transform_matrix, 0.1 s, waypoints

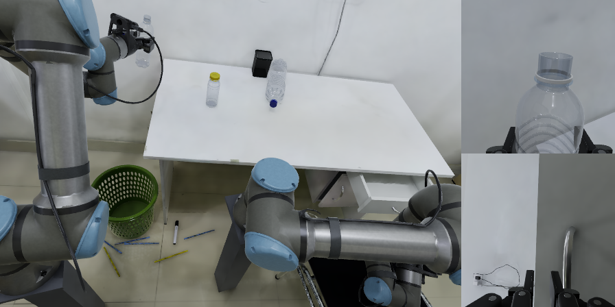R -121 -888 669, 78 -48 39, 39 -9 -91, 18. L 695 -58 929, 79 -57 -22, -60 -79 -11, 56. Camera -332 0 1478, 58 -29 -76, -28 -95 15
right matrix: -0.478 0.394 0.785 -0.121 -0.870 -0.093 -0.484 -0.888 -0.117 -0.914 0.388 0.669; gripper: 0.018
left matrix: 0.117 -0.598 0.793 0.695 -0.217 -0.794 -0.567 -0.058 0.969 -0.106 -0.223 0.929; gripper: 0.056

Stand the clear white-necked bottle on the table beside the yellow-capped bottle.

right matrix: -0.479 0.395 0.784 -0.120 -0.871 -0.101 -0.481 -0.888 -0.111 -0.913 0.392 0.669
left matrix: 0.080 -0.816 0.572 0.664 -0.157 -0.577 -0.801 -0.195 0.984 -0.025 -0.175 0.899; gripper: 0.015
